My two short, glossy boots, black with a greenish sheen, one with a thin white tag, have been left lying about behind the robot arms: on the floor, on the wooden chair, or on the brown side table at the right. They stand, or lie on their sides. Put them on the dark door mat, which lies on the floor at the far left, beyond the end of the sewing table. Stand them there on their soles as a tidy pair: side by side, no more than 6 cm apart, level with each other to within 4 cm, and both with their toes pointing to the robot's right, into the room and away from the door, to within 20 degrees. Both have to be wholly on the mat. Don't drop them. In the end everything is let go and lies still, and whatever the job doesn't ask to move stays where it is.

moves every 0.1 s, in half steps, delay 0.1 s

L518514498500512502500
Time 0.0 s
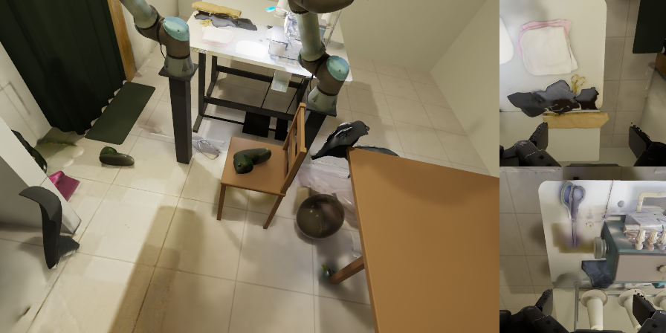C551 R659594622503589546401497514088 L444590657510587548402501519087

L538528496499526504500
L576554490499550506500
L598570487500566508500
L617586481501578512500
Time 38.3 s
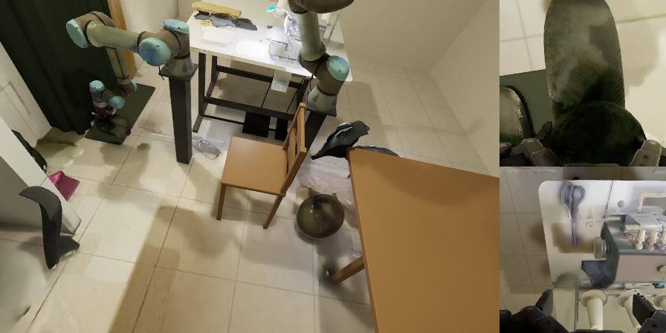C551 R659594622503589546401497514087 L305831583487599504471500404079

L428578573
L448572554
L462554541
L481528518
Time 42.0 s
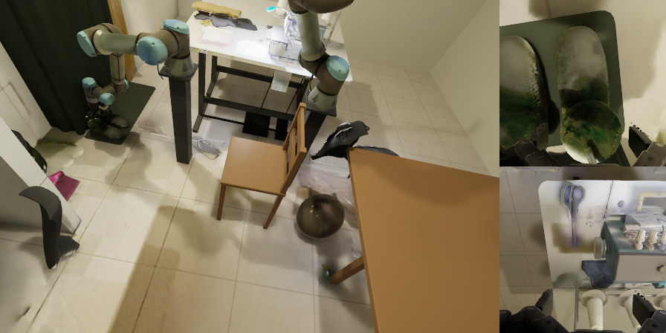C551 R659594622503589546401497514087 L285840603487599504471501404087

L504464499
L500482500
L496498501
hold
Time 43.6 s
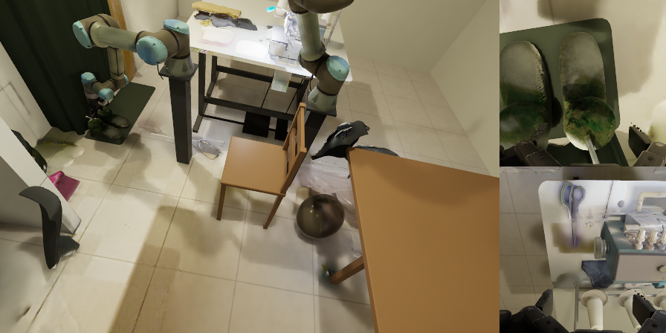C551 R659594622503589546401497514087 L286833603487599504471500404087

done
